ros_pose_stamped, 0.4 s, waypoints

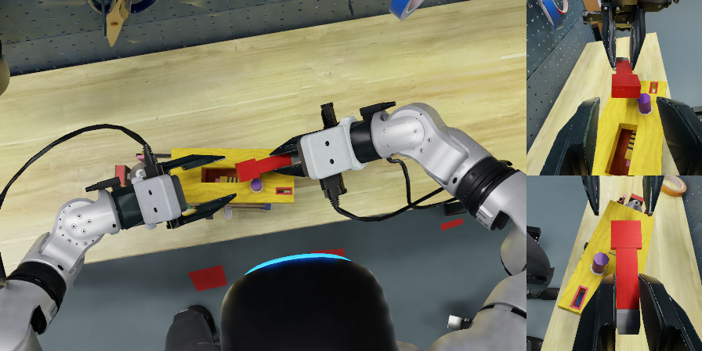R 263 -7 163, -2 87 -49, 96 16 23, 16. L 248 67 170, 23 -95 -22, -96 -18 -21, 43. Camera 103 32 1029, 17 -2 -99, -11 -99 0
right_pose: {position: {x: 0.2631, y: -0.0066, z: 0.1632}, orientation: {x: -0.513, y: -0.695, z: -0.396, w: 0.310}}
right_gripper: {position: 0.0157}
left_pose: {position: {x: 0.2476, y: 0.0670, z: 0.1697}, orientation: {x: 0.556, y: -0.548, z: 0.530, w: 0.331}}
left_gripper: {position: 0.0431}

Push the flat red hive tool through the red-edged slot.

right_pose: {position: {x: 0.2631, y: -0.0069, z: 0.1628}, orientation: {x: -0.513, y: -0.695, z: -0.396, w: 0.311}}
right_gripper: {position: 0.0000}
left_pose: {position: {x: 0.2519, y: 0.0487, z: 0.1689}, orientation: {x: 0.555, y: -0.554, z: 0.530, w: 0.322}}
left_gripper: {position: 0.0434}
